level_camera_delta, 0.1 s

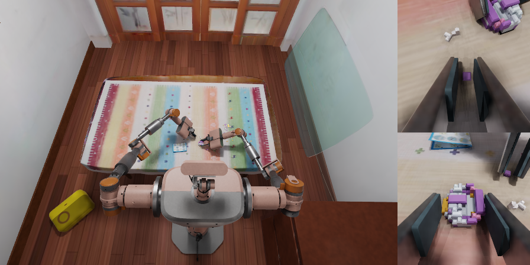R 50 1407 668, -82 57 -4, -4 0 100, 39. L -13 1409 727, 58 79 -20, -33 0 -94, 13. Camera 1425, 1 88 47, 100 -2 0

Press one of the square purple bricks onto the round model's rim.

R500500500500500500493 L500500500500500500487
